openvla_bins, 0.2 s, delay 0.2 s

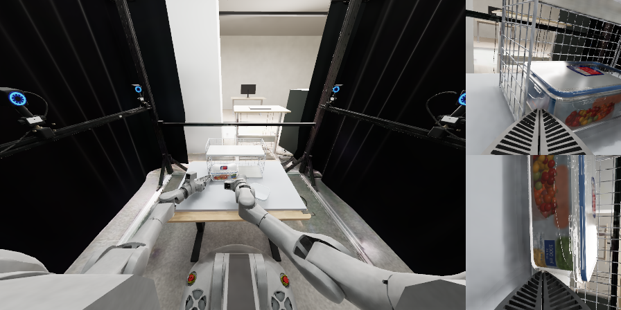R 41 159 909, -3 -5 100, 0 -100 -5, 0. L -161 154 918, 46 -22 86, 89 12 -44, 0. Base. Camera 621, 0 -87 -49

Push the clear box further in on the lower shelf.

128 131 121 128 124 127 0 130 135 113 128 125 127 0 128 128 128
